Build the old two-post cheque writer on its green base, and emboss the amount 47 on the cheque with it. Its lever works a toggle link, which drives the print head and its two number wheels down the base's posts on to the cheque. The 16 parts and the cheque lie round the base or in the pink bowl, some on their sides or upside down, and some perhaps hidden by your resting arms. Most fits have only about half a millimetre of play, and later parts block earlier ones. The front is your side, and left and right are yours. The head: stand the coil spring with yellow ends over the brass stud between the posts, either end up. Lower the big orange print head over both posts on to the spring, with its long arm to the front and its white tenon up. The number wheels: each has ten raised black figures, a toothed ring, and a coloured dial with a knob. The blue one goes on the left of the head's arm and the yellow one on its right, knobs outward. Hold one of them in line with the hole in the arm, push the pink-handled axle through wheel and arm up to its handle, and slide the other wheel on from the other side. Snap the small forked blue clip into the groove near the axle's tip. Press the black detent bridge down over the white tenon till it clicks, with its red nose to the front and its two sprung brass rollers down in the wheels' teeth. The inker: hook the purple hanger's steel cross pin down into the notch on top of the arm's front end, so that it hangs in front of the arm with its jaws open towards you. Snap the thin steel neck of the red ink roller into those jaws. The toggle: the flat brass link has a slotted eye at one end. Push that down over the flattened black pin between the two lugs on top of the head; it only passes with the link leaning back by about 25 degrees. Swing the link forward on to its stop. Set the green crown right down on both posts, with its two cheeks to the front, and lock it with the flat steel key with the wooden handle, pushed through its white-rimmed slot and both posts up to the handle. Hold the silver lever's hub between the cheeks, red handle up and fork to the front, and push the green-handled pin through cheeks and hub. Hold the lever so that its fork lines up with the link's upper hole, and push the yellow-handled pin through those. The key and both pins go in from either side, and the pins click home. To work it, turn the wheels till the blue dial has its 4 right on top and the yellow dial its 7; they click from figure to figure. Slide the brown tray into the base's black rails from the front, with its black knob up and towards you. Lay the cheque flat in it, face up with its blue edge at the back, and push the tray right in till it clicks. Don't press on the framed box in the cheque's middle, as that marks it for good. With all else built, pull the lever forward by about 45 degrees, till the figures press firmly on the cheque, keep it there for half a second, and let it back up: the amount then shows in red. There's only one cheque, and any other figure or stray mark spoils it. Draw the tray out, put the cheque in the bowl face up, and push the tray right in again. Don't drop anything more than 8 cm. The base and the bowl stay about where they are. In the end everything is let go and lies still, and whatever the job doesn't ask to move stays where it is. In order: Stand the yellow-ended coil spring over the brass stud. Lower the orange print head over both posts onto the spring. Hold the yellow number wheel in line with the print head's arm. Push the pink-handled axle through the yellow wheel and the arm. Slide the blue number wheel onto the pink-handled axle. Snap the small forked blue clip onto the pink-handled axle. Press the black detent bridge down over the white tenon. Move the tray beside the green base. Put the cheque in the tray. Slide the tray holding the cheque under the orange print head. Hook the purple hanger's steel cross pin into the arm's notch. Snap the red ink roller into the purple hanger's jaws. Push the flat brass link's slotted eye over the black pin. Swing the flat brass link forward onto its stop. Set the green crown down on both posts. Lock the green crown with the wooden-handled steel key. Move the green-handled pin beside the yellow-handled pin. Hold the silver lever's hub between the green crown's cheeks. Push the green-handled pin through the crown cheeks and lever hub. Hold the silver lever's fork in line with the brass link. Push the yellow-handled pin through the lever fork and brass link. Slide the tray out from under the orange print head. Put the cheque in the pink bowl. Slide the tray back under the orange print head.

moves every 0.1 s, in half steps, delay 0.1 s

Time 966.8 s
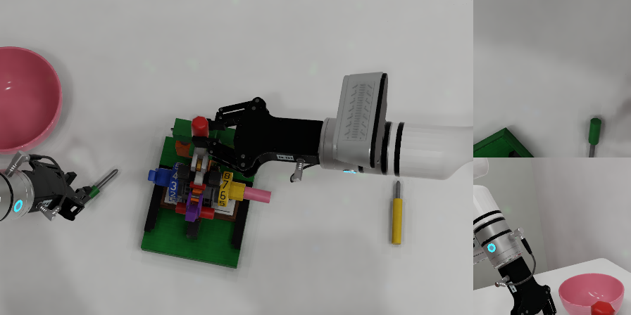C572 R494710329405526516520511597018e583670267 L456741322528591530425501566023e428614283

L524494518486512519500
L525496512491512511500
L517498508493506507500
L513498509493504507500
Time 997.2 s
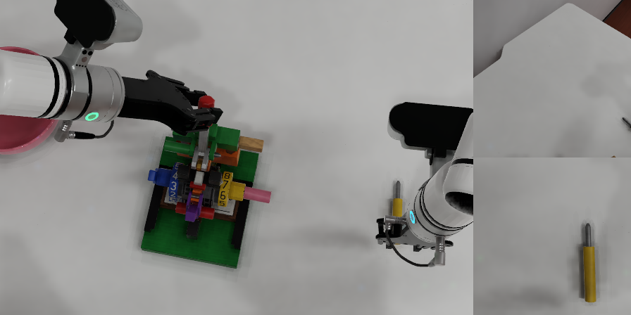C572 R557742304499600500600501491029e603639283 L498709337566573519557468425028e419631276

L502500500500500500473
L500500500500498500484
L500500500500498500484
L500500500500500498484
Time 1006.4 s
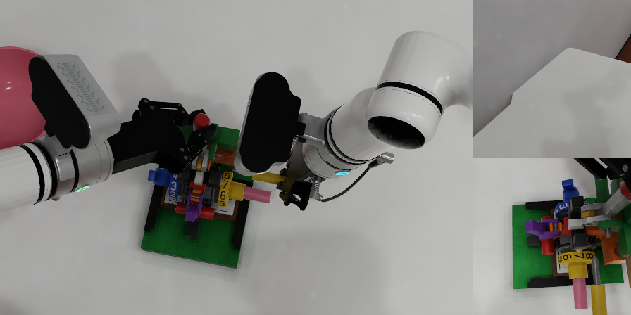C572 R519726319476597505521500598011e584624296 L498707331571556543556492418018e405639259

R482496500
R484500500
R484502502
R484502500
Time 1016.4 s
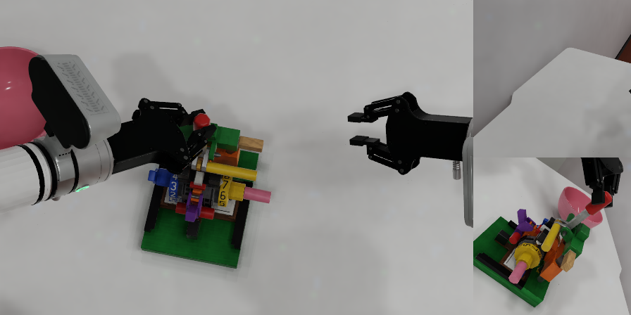C572 R539715332422556528487442580023e615651260 L498707331571556543556492418018e405639259

R510500499504498504500
R504502496
R500502496
hold
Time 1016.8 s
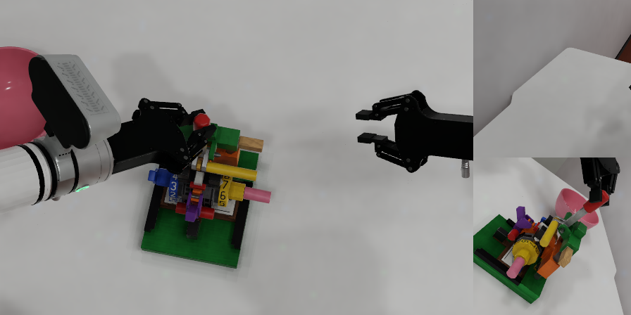C572 R541714333421554529488440579023e614652260 L498707331571556543556492418018e404639259

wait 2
L499500494512500499490
L495498485524500496490
L494500483527498493490
L494502483525496492490
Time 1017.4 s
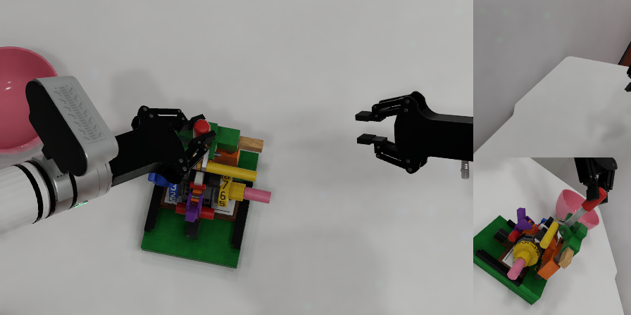C572 R541715333421553529488440579023e614652260 L497706329572550548555501416018e404645252

L494504481525496492490
L496504484527498493490
L494506483525496490490
L493506485523496490490
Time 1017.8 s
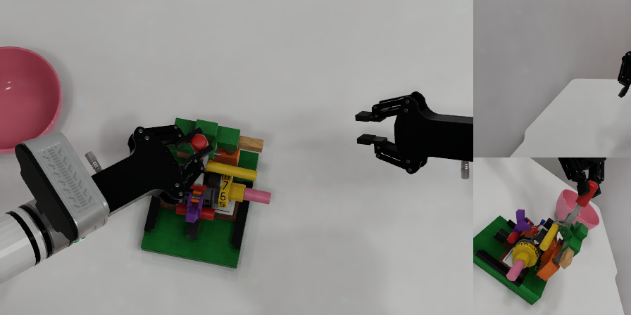C572 R541715333420553529488440579023e614652260 L497706325574536557555518418018e410662233

L495506485523496490490
L495506487521496490490
L495506493513496493490
L497506494511496495490
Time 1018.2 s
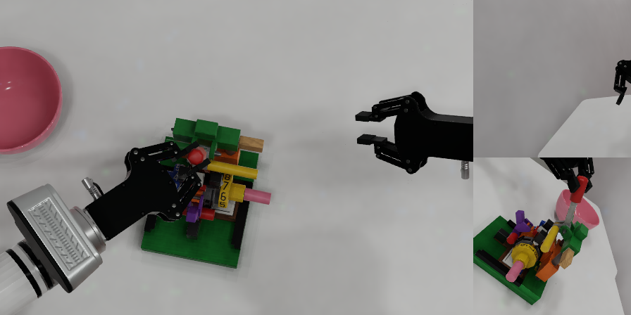C572 R541715333420553529488440579023e614652260 L496707322575521563556529423018e423673220

L495508491516498496490
L495510489519498494490
L497510492519498494490
L496508496509498495490
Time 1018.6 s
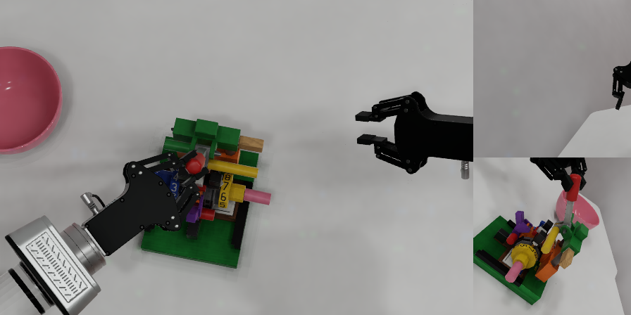C572 R541715333420553529488440579023e614652260 L496707320575510565557538427018e431676218

L498504502
L498504502
L498506502
L498506502
L498504502
L498504502
L498506502
L500506502
L498508500
L496512498502500502490
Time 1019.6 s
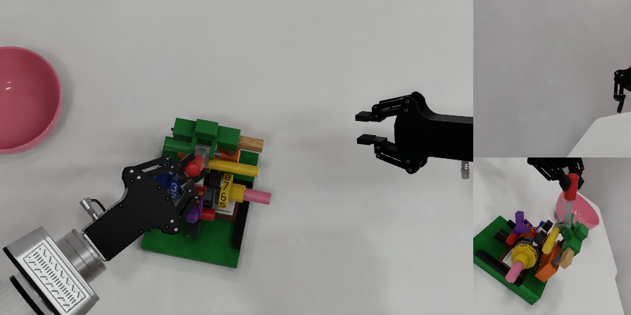C572 R541715333420553529488440579023e614652260 L495707320575507565559538429018e433677218

L496514498
L496516498500498502490
L496518496502498504490
L496522496e487496505
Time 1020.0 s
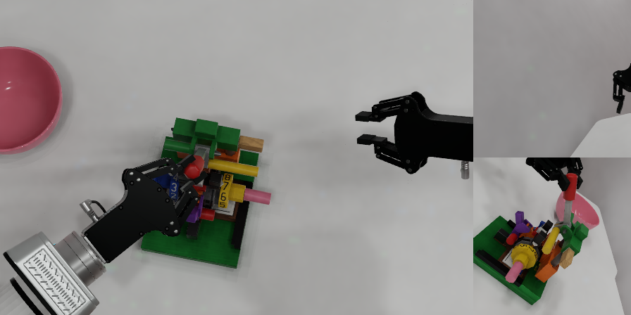C572 R541715333420553529488440579023e614652260 L495708319575505566559540430018e434677219

L496520498e485496505
L494520497
L496520498
L496520498
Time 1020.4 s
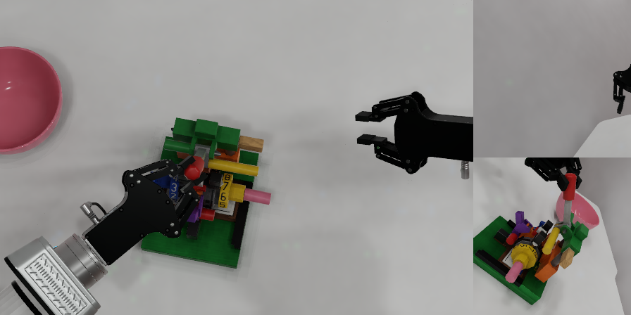C572 R541715333420553529488440579023e614652260 L495708319575504566559541430018e433677219

L496520498
L496518498
L496518498
L496520498
L496520498
L496520498
L496520498
L496518498
L496518498
L496520498
L494522497
L494524495
L494528495499500506490
L494528495
L494528497495500506490
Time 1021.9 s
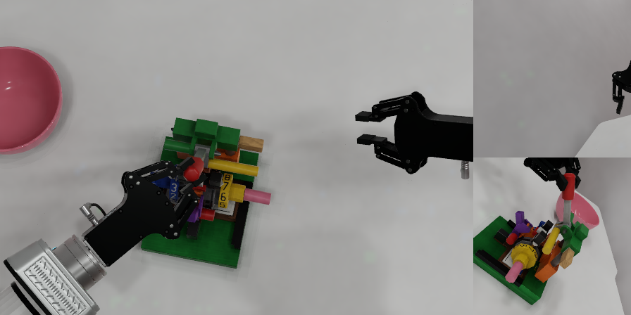C572 R541715333420553529488440579023e614652260 L495708319575503566559542431018e433677219

L494528497495498506490
L494528497495498506490
L494526497495498506490e490496501
L494526497495500506490e490496501
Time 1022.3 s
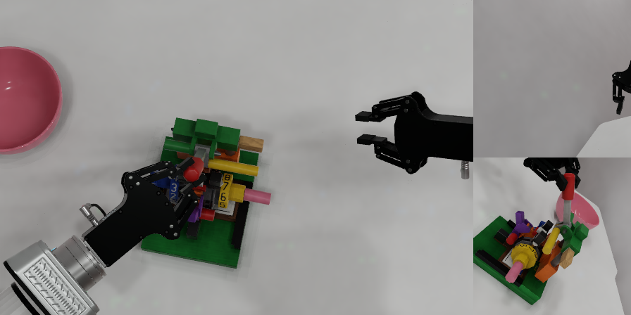C572 R541715333420553529488440579023e614652260 L495708319575502566559542431018e433677220

L494528497495500506490
L494528497495500506490
L494526497495498506490
L494526497495498508490
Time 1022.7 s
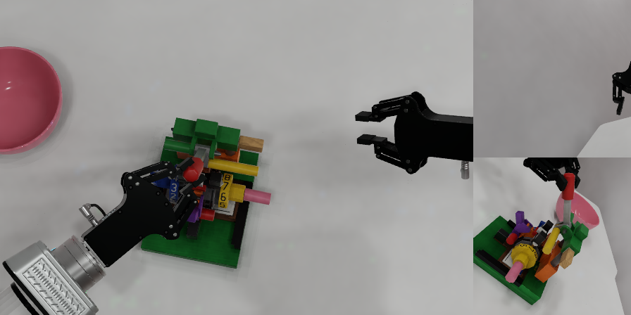C572 R541715333420553529488440579023e614652260 L495708319575502566559542431018e432677220

L496528498495498508490
L494528497493500505490
L494526497493500505490
L494526497495500506490
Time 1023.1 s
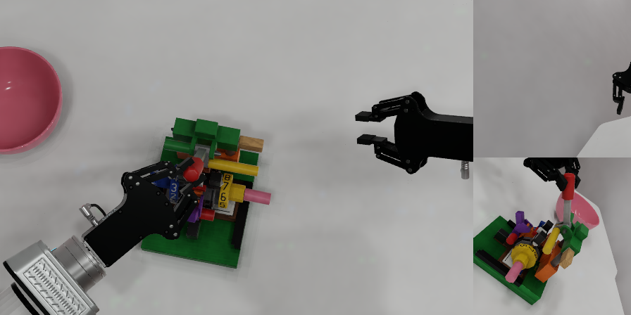C572 R541715333420553529488440579023e614652260 L495708319575502566559542431018e432677220

L496528498495498508490
L499510508485498507490
L502494516473500506490
L502496518471500509490
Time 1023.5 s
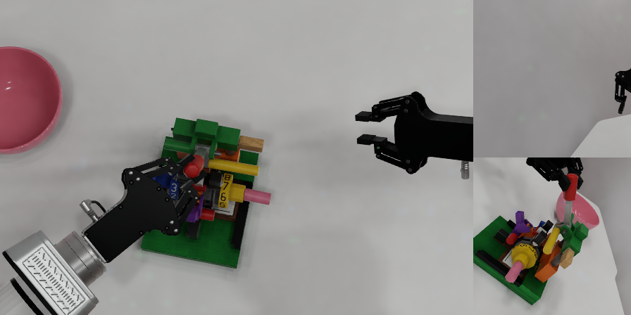C572 R541715333420553529488440579023e614652260 L495707320575507566560536428018e429675220

L502498516473500511490
L502500516473502511490
L502498516473502511490
L500500516473502511490
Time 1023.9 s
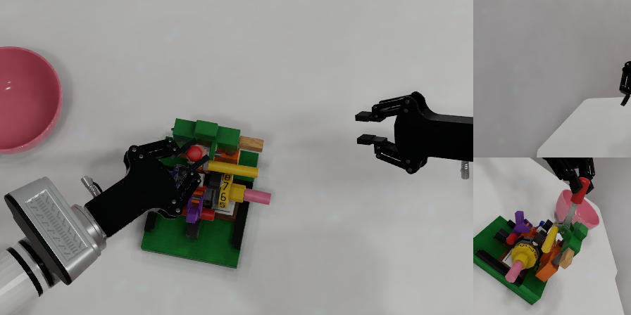C572 R541715333420553529488440579023e614652260 L496706324574525562559521422018e416668225

L502500516475504512490
L502500518475504512490
L502502518473504509490
L499502510485504507490
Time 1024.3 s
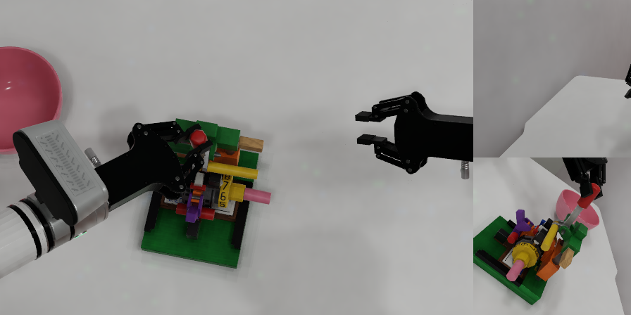C572 R541715333420553529488440579023e614652260 L497706328573542555558506419018e404652243

L499502510487502507490
L501504512479500506490
L501502512483502506490
L499504512483502506490
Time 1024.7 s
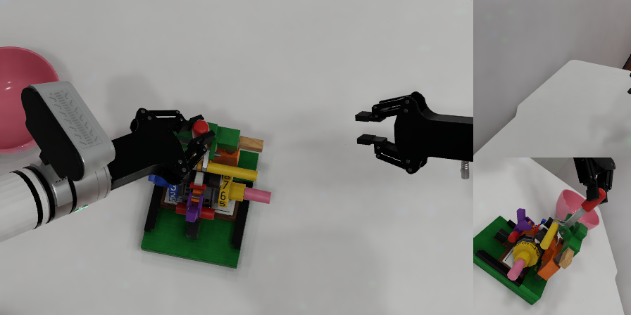C572 R541715333420553529488440579023e614652260 L497706330572551548557497418018e403639257

L501504512479500506490
L501504512481502506490
L499504506492502503490
hold
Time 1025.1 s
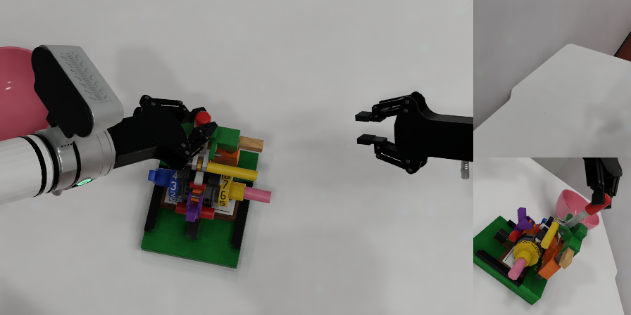C572 R541715333420553529488440579023e614652260 L498707332570558541557489418018e406631265

hold
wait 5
L498502500500500500514
L498502500500500500513
L498502500500500500511
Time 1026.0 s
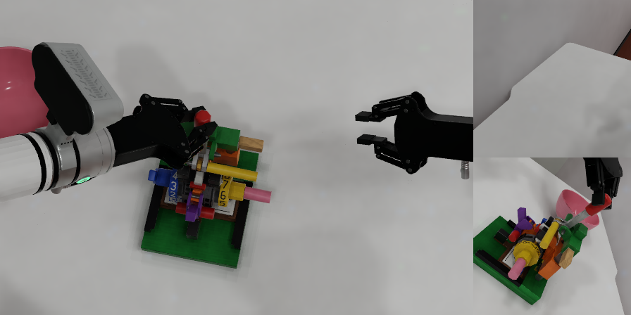C572 R541715333420553529488440579023e614652260 L497707332570559541557489418023e406631266

hold
hold
hold
L504498498
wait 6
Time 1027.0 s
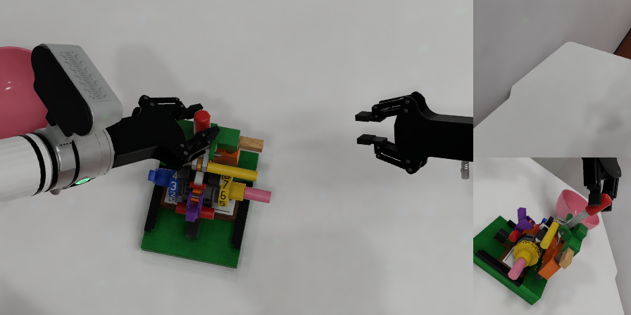C572 R541715333420553529488440579023e615652259 L497707332570559540556489418030e406631265

R486504475503496492500 L488490495
R473506447507494485500 L479482490
R474508437510494479500 L471480489
R489508463507498485500 L481486492
R485508468510494481500 L473490483
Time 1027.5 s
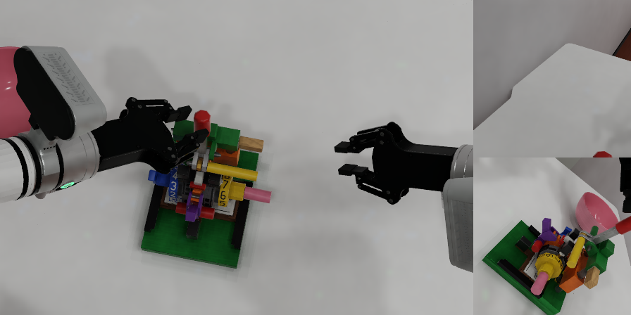C572 R535715323425559528479438576023e619649255 L494704330570559540556489418030e403629262

R472514457513492473500 L462488472
R473506465514490479500 L464492476
R483504488514490481500 L460506472500502502500
R479510488512490477500 L454516459502504502500
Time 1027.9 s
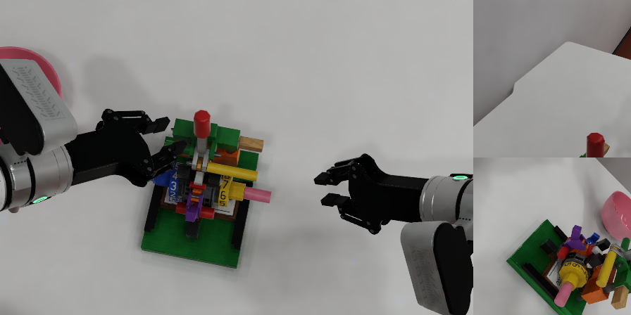C572 R530718315433568528467438572023e621642257 L488703325570559540556489418030e399627256

R473506485514486475500e484484547 L446522453500502502500
R473506491516484475500e477512534 L448522453502504500500
R473512489512484475500 L446522455504504500500
R469512487510486479500 L446524453502504500500
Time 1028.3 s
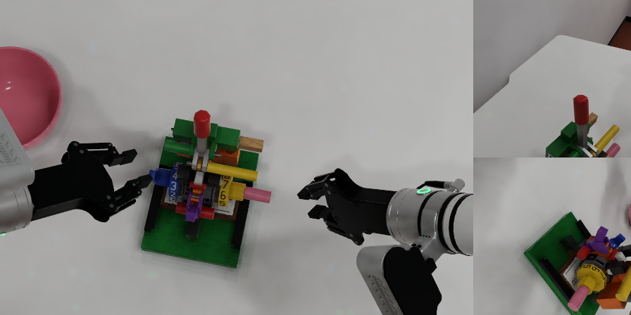C572 R526721311443577529452441564023e618641265 L478706316571558539553493415030e394631244

R467510487510486479500 L448522453502506502500
R467512487508488477500 L448522453504506502500
R467510487508488479500 L448522455504506500500
R467510485508486479500 L448522453502504500500
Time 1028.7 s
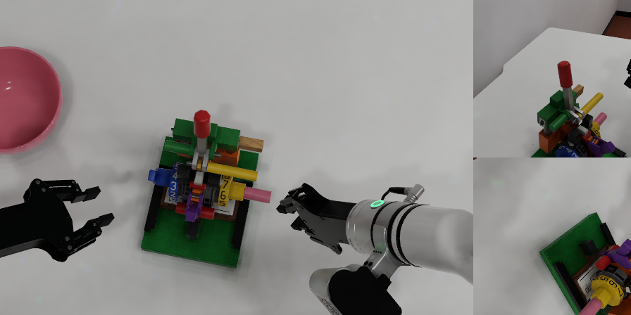C572 R520724308454584529437447557023e609647272 L467711307572558537548497412030e392634232

R467512485506486478500 L450522453502504500500
R465510485506486478500 L450522453
R467510487504486478500 L450520455500502500500
R467512487504484478500 L450520453502502500500
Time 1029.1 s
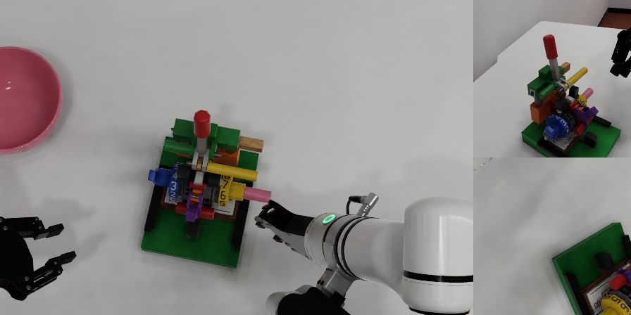C572 R515726305466590528424456548023e595651281 L457715297573558536545499411030e393636224

R467512485504486478500 L450520455502502500500e507514467
R462516480502482474500 L472512473
R456518478503478470500e378482537 L493502491
R448522479503478468500e365476527
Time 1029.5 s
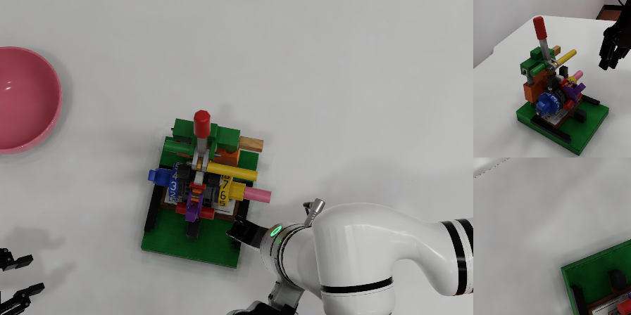C572 R509730302480594527412470538023e577650288 L449718290573558536544500410030e393638218

R443524487503478466500
R440530498501480472500
R441534506498484478500
R447534509498488482500e400478476
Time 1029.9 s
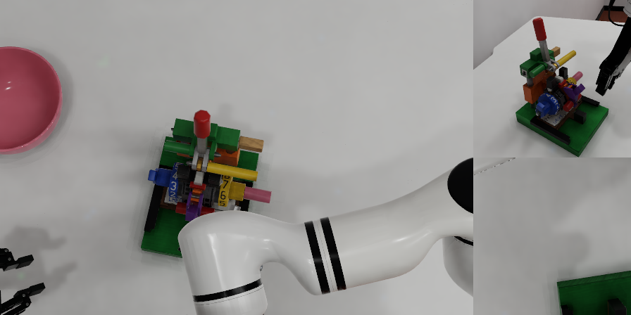C572 R499736302498596527404491525023e552647290 L450718290573558536544500410030e393638218

R466520501499492490500e435476486
R477516508500494496500
R488522519500496496500
R488522517500498496500
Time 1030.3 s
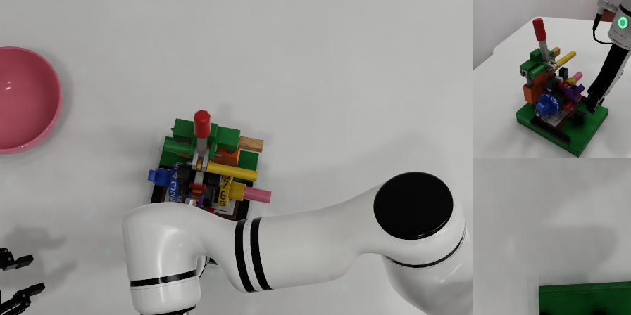C572 R493741304504597526402499520023e539644287 L449718290573558536544500410030e393638218

R489518509e471490487
R491516505e478488494
R495512508
R497512506
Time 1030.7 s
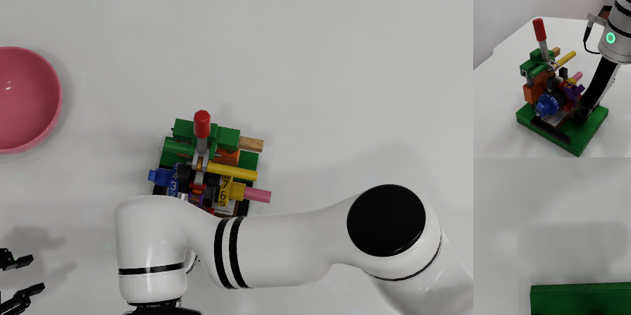C572 R491745306505596526402500519023e535644284 L449718290573558536544500410030e393638218

R498514502
R500514502
R502514502
R502508502e490492499
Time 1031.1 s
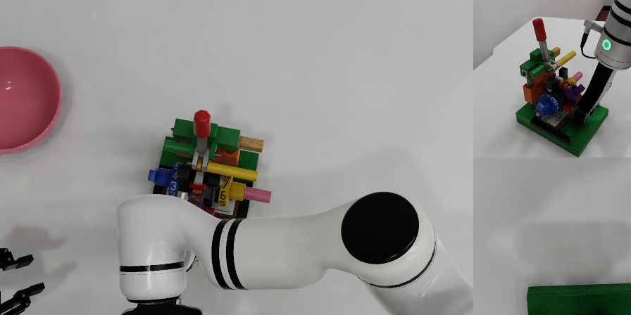C572 R491748307505596526402500519023e534645283 L449718290573558536544500410030e393638218

Re492488499
R495496506
R497498506
R500498504
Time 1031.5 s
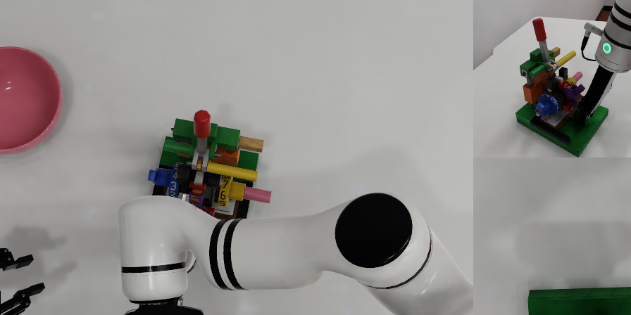C572 R491749307505597526402500519023e533644283 L449718290573558536544500410030e393638218

hold
R500504504
R499510506
R500510504
